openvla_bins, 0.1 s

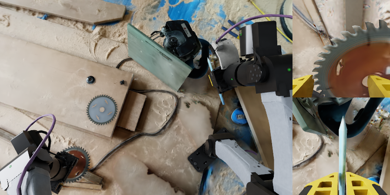R 214 -63 569, -15 -6 99, 92 -38 11, 4. L -268 250 622, -7 45 89, 41 -80 44, 57. Camera 770, -1 -27 -96

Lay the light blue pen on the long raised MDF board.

122 127 124 129 125 129 0 128 128 128 128 128 128 141
